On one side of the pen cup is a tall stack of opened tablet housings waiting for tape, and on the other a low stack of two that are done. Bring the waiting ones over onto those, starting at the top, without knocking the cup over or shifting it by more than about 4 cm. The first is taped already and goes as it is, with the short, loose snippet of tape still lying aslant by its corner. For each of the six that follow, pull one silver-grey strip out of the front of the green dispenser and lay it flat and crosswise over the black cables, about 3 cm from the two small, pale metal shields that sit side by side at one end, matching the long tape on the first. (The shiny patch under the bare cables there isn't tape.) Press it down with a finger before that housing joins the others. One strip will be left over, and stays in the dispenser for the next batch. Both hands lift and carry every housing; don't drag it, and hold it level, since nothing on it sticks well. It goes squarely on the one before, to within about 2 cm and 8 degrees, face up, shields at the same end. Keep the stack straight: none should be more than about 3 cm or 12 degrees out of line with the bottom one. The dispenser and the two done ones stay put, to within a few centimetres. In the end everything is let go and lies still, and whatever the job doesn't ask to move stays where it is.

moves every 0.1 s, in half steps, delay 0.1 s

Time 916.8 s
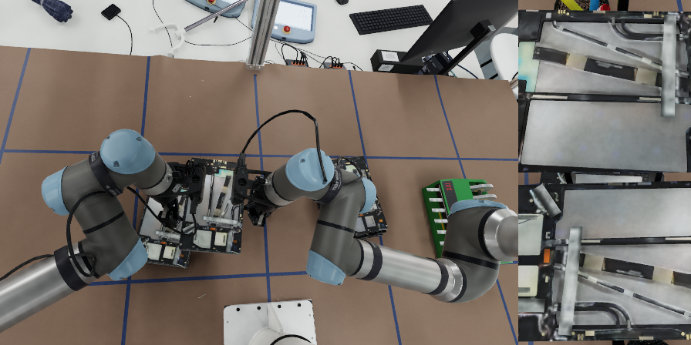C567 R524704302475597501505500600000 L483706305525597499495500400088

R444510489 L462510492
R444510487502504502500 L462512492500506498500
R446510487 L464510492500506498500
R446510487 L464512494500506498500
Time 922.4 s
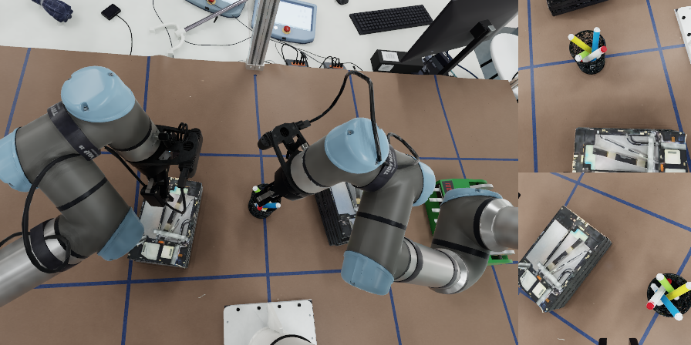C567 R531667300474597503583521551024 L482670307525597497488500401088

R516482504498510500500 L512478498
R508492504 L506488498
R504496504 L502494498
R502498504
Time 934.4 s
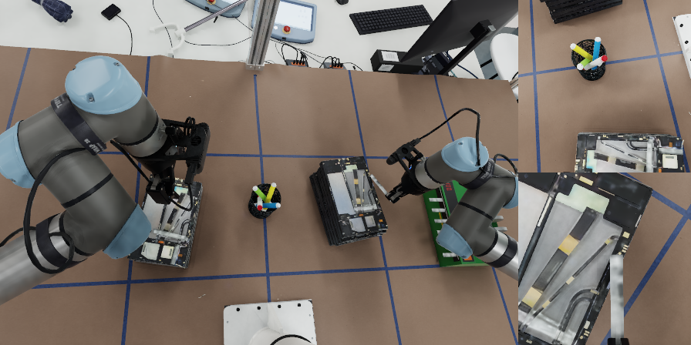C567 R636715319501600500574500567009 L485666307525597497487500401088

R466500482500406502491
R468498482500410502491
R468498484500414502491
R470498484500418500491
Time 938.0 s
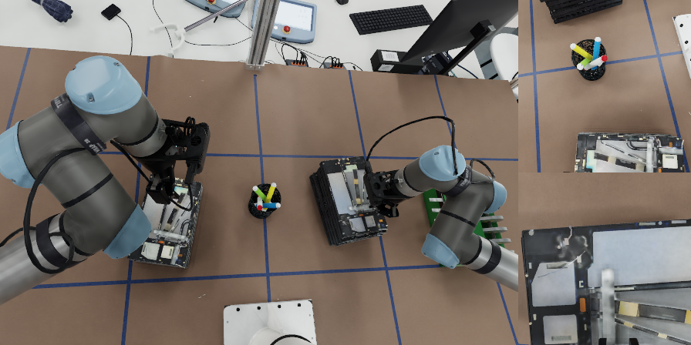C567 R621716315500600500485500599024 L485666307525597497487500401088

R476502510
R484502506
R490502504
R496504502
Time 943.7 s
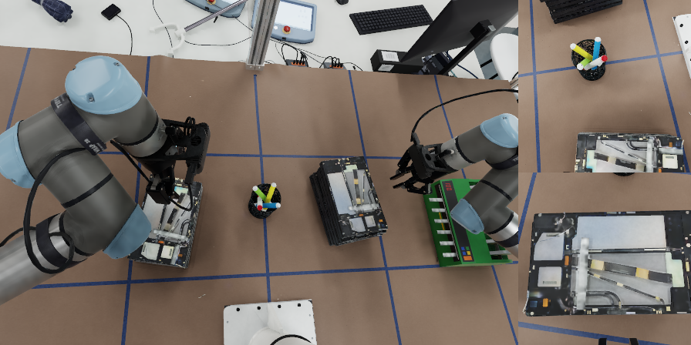C567 R634702326475597495480500598024 L485667307525597497488500401088

L613582567498490504500
L663610586500484506500
L713636592500480506500
L679610572500484504500
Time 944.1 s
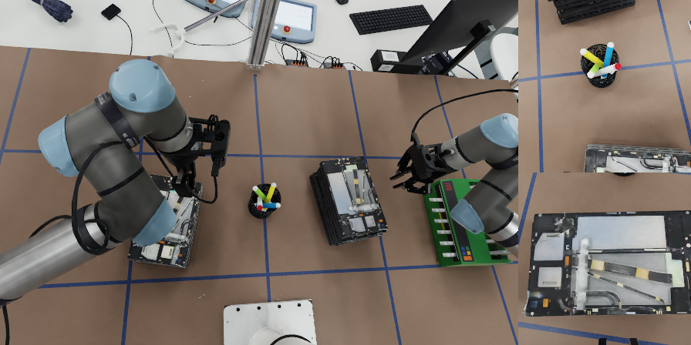C567 R634702326475597495480500598024 L496675315524597497491499400088

L713620562502480502500
L745626549502478502500
L702600534502482500500
L736606521502480500500
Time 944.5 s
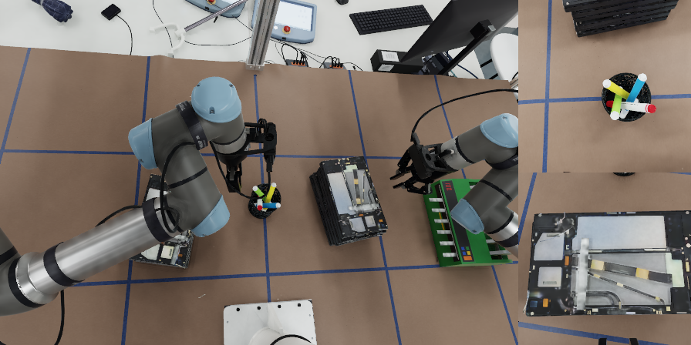C567 R634702326475597495480500598024 L522690323523597500500500400088

L760606503500478498500
L710582496500482498500
L730582483500480496500
L732574467500480496500
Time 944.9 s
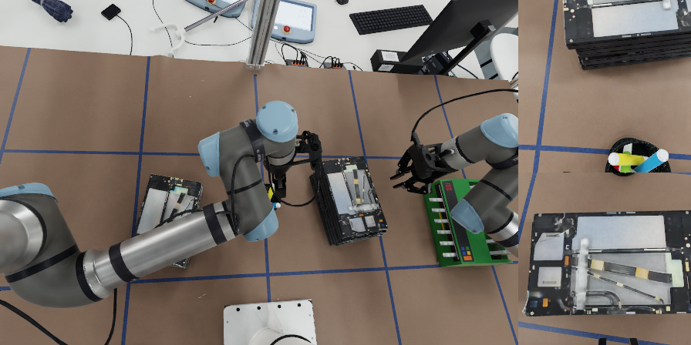C567 R634702326475597495480500598024 L550702325523597502508500400088

L732568457500480496500
L713556452500482494500
L666540458500486496500
L610526469500490496500
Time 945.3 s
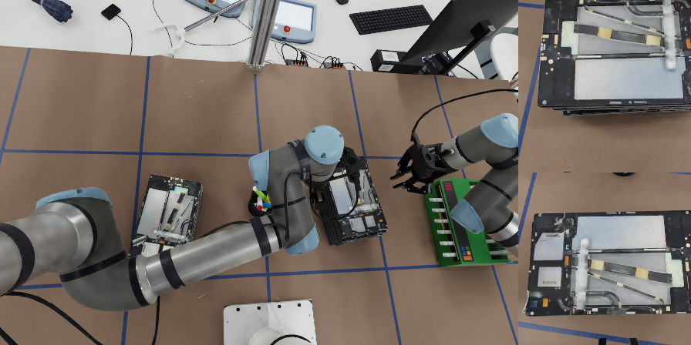C567 R634702326475597495480500598024 L576711321524597504516500401088

L566514481500494498500
L534506488
L518502494
L510500496
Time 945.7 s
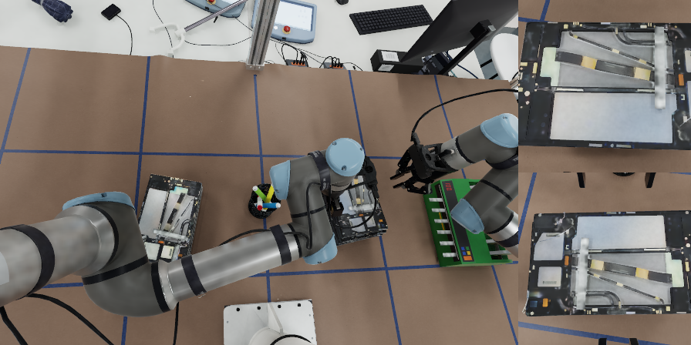C567 R634702326475597495480500598024 L586713318525597505519500402088

L506500498
hold
hold
hold
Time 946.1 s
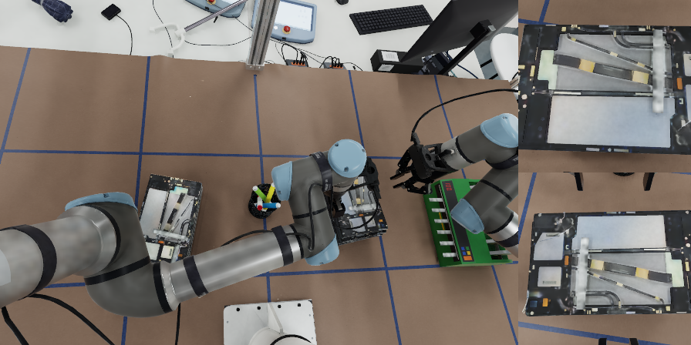C567 R634702326475597495480500598024 L587713318525597505520500402088

hold
hold
R500512500500500500475 L498506500
R498524500500500500475 L500512500
R498536500500500500475 L500516500
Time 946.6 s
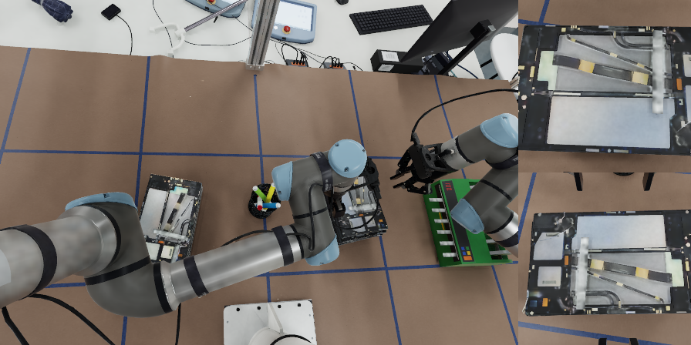C567 R635702327475597495480500598024 L588713318525597505519500402088

R496544500 L500522500
R496548500500498500490 L502524500
R496544500 L500522500
R496544500 L500522500
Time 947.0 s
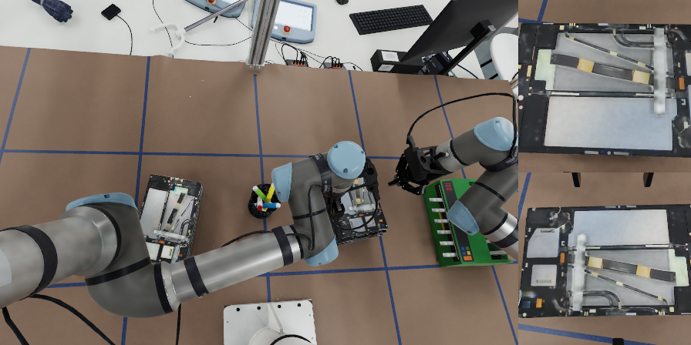C567 R634707327475597495480500598000 L588716318525597505519500402088

R496546500 L500522500
R496546500 L500524500
R494548498 L500524500
R494548498 L500526500
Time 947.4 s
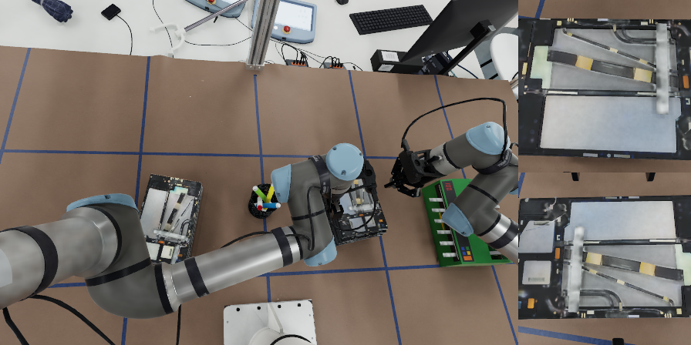C567 R634713327475597495480500598000 L588718318525597505519500402088

R494544498 L500522500
R492540498 L502526500
R492536498 L504528500
R486528498 L508524502
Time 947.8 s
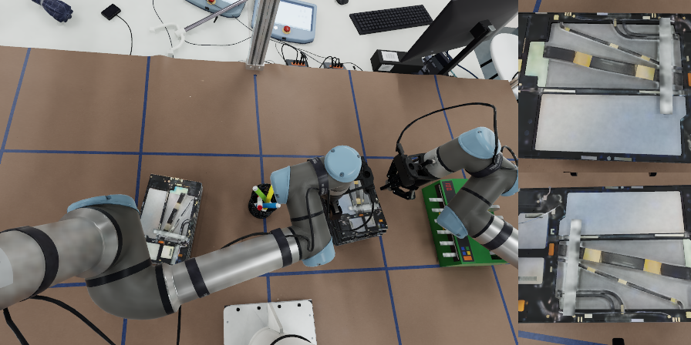C567 R634718327475597495480500598000 L588721318525597505519500402088

R484520498 L514518502
R484512498 L514510502
R484506496 L512504502
R486500496 L510500502
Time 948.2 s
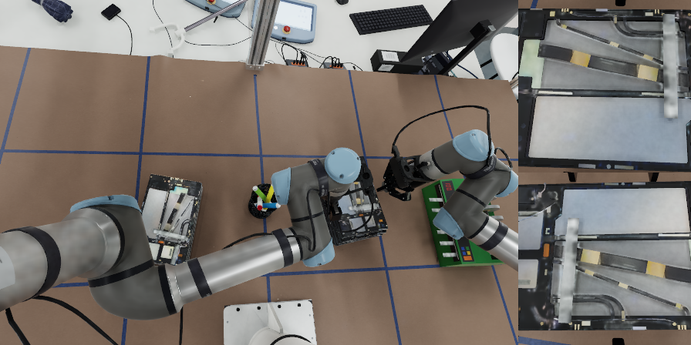C567 R632721327475597495480500598000 L590723318525597505519500402088

R488498496 L508498502
R490496498 L506496502
R490496498 L504496500
R490494498 L504496500
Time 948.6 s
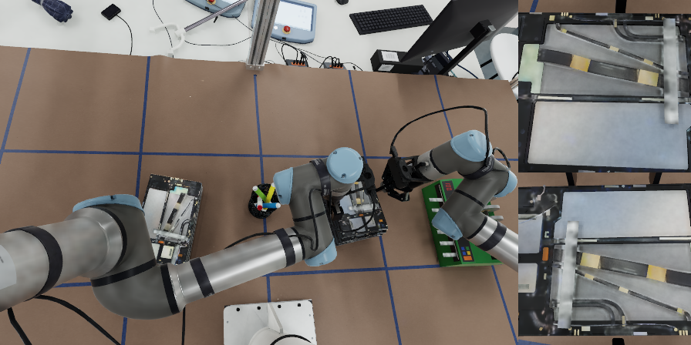C567 R632721326475597495480500598000 L590723318525597505519500402088

R492494498 L504496500
R492490498 L504492500
R492488498 L504490500
R492482498 L504484500
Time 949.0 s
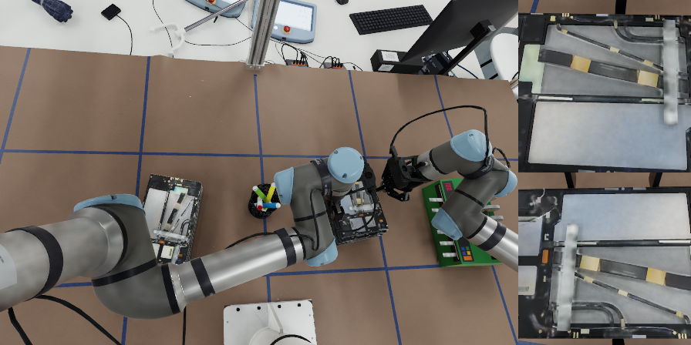C567 R631720326475597495480500598000 L591723318525597505519500402088

R490478498 L504480500
R484468498 L498470500
R478462496502500502500 L490460500
R462452494 L474450500
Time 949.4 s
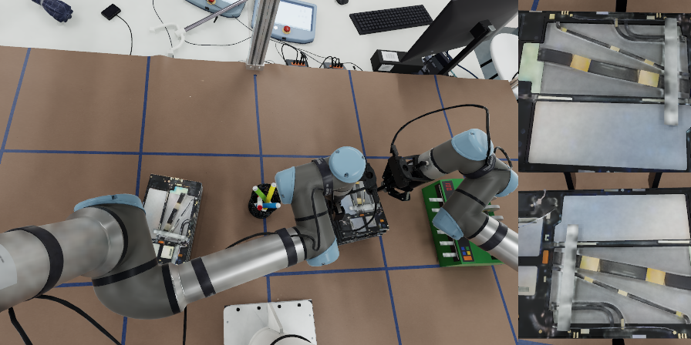C567 R631719326476597495480500598000 L591721318525597505520500402088

R446442489502502504500 L458442498500502498500
R426432485 L436432495500504498500
R410422481500504504500 L420424493500506498500
R394416477500506502500 L402416491500508498500
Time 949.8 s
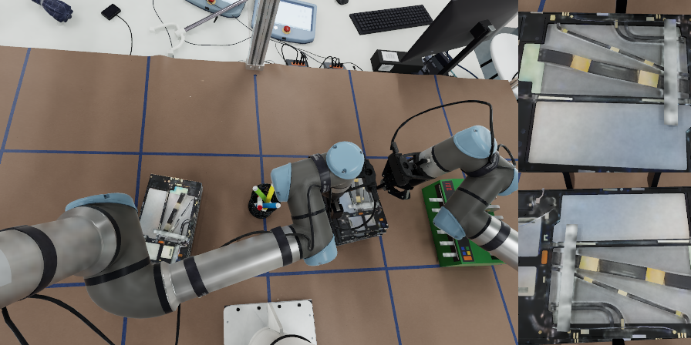C567 R627713326475597496481500598000 L586715317525597504519500402088

R382410473500506502500 L390410489502508500500
R374406471500506502500 L382408487502508500500
R370404469500506502500 L378406487502508500500
R374410471500506502500 L384410487500508498500
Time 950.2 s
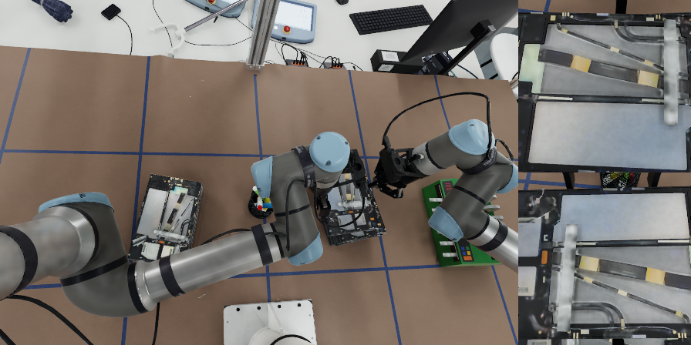C567 R612702323475597496485500599000 L571704316525597504516500401088

R382416471500506502500 L390416489500508498500
R400428475 L408430491500506498500
R416440477 L424442491500506498500
R440458483 L450458493
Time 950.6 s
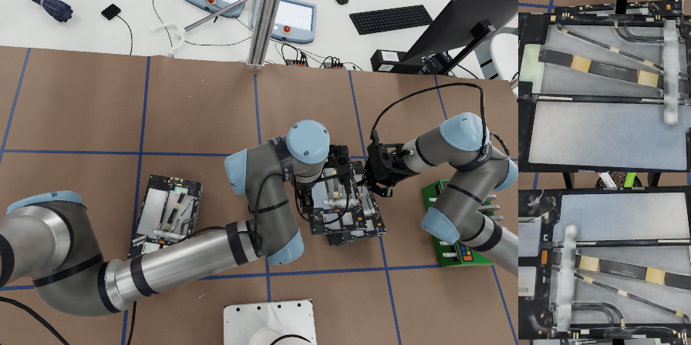C567 R601694320475597497488500599000 L560696315525597503513500401088

R458472488 L468472498
R474482490 L484482500
R482488492 L492488500
R486490494 L498492500
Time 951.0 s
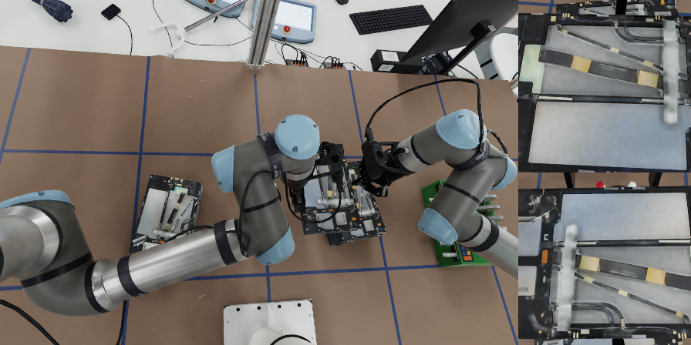C567 R596690319475597497488500599000 L555693314525597503512500401088

R488492494 L498494500
R490494494 L500494500
R490494494 L500496500
R478496492500500502500 L490498500
R466498490 L478500500
R456500488500502502500 L468500498500502500500
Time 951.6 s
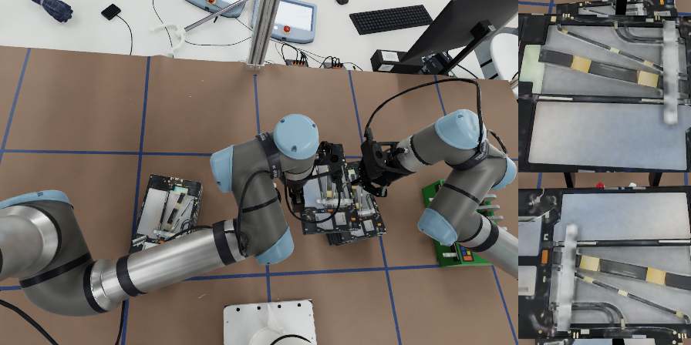C567 R596690319475597497488500599000 L554692314525597503512500401088

R450500485 L462500498
R446502485 L460500498502504498500
R444504485500502502500 L458502498
R442504485 L458502498
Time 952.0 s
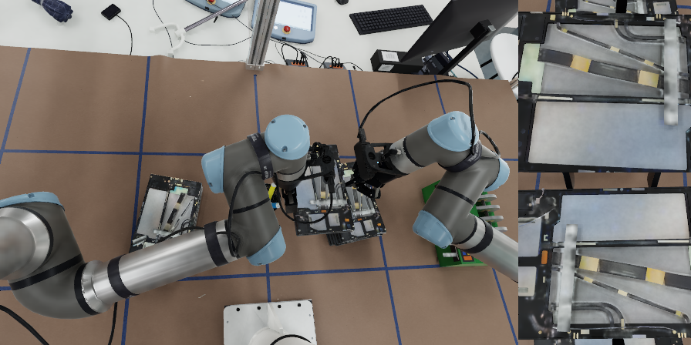C567 R591690318475597498490500599000 L550693313525597502511500401088

R442504485 L458502498500504498500
R442504483500502502500 L458500498
R442504483 L458500496
R440502483 L458500496500504498500
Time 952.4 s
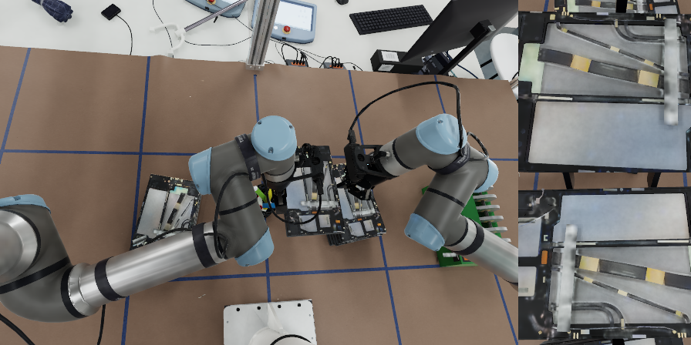C567 R586692317475597498491499600000 L544695313525597502510499400088

R440502483498502504500 L456500496
R440502483 L456500496502504498500
R440502481498502504500 L456500496
R440502483 L456500496502506498500
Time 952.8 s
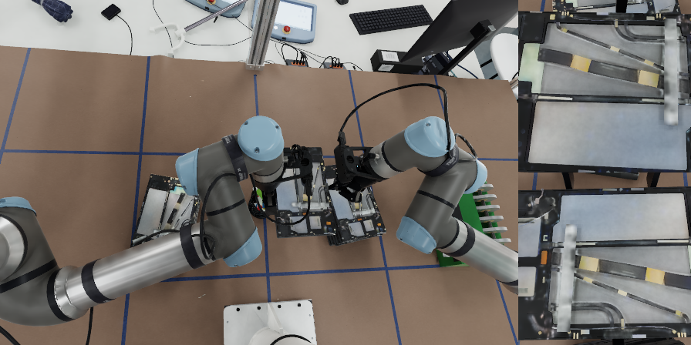C567 R580693316475597498493500600000 L539696312525597501508499400088

R444502483 L460500498
R444502483500502502500 L460500498
R444502483 L460500498
R442504483 L458500496500504498500
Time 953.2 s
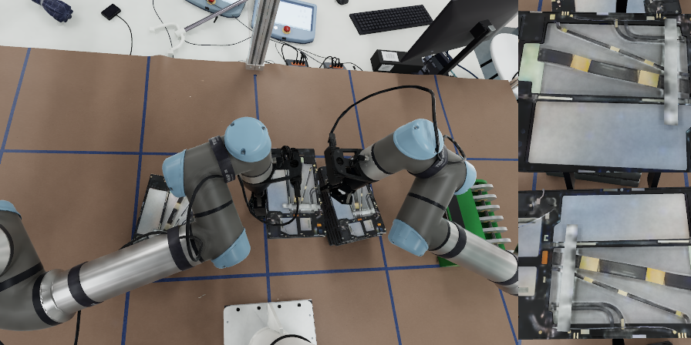C567 R574694315475597499494500600000 L533697312525597501507500400088

R442504483 L458500496
R440504483500502502500 L458500496
R440504483 L458500496502504496500
R440504483 L458500496
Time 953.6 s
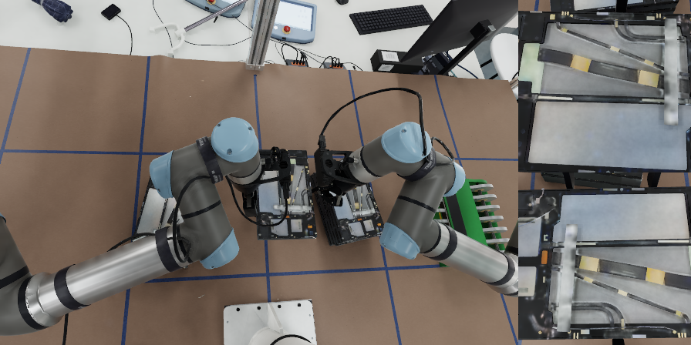C567 R568695314475597499495500600000 L527698311524597501506499400088

R444502483 L460500496502504496500
R444502483500502504500 L460500496
R444502483 L460500496500504498500
R442502483 L460500496
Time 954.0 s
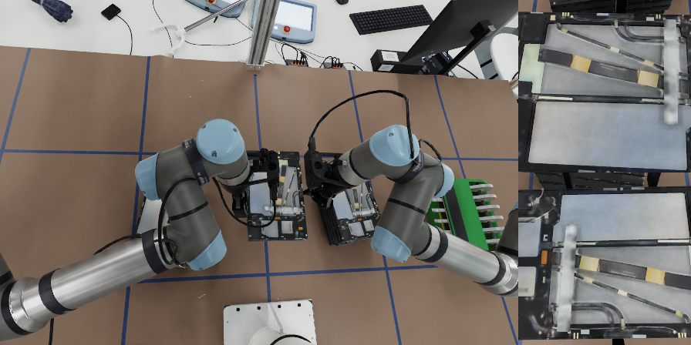C567 R563696313475597500496499600000 L522699310525597501504500400088

R440502483500502502500 L458500496500506498500
R440502483 L458502496
R440502483 L458502496
R440504483500502502500 L458502496
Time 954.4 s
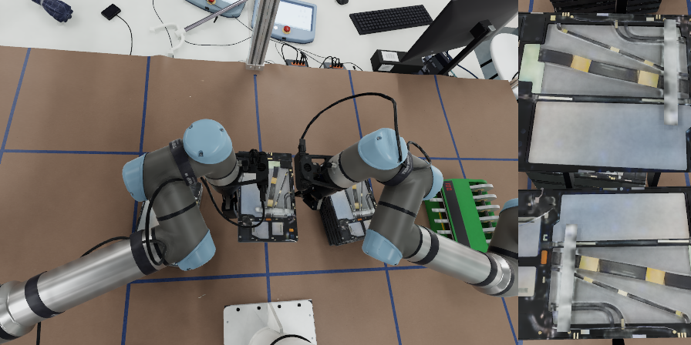C567 R558697311475597500498499600000 L516700310525597500503499400088

R444502483 L462500496502504498500
R444502483 L462500496
R444502483498502504500 L462500496
R442502483 L460500496502504498500
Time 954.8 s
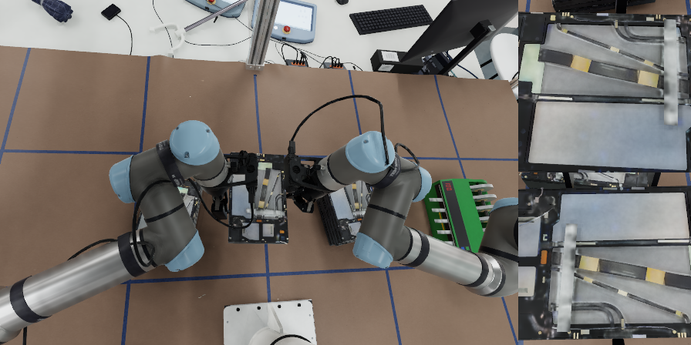C567 R552698310476597501499499600000 L511701309525597500502499400088

R440502483 L458502496
R440502483500502504500 L458502496500506498500
R440502481 L458502496
R440502481 L458502496
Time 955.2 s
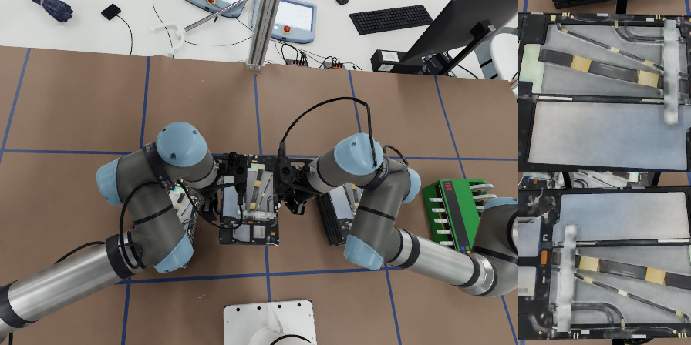C567 R547699309475597500500500600000 L505702309525597500500500400088

R442502483500502502500 L460502496
R442502483 L460502496502504498500
R442502483 L460502496
R440504483500502504500 L460502496502504498500
